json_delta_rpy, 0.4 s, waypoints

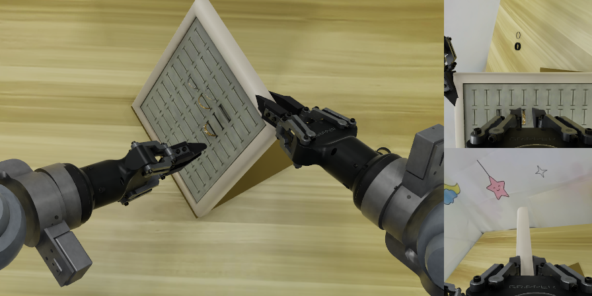R 415 12 202, 63 68 -37, 48 -72 -51, 16. L 362 88 136, 47 -71 -52, -31 43 -85, 15. Camera 97 40 1000, 30 2 -95, 6 -100 0

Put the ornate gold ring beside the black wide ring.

{"right": {"position": {"x": -0.1, "y": 0.1, "z": 0.1}, "rotation": {"roll": 0.1, "pitch": -0.1, "yaw": 0.0}, "grip": 0.00}, "left": {"position": {"x": 22.7, "y": 5.2, "z": -2.4}, "rotation": {"roll": -0.7, "pitch": -0.7, "yaw": -0.3}, "grip": 0.16}}
